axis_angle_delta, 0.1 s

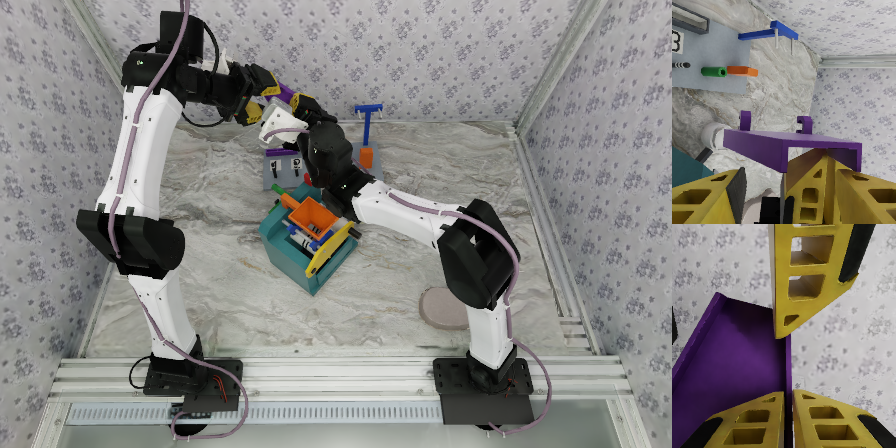R 470 76 347, 94 32 13, 11 -62 78, 3. L 465 131 354, 42 -70 -58, 19 -56 81, 45. Camera -112 -3 855, 50 1 -86, 0 -100 -1

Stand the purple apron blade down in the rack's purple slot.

right position: -2.0 -0.9 -1.2; rotation: -0.16 0.77 0.62 9.0; gripper: 0.0
left position: -2.6 2.9 4.8; rotation: 0.01 -0.95 -0.33 10.7; gripper: 7.8
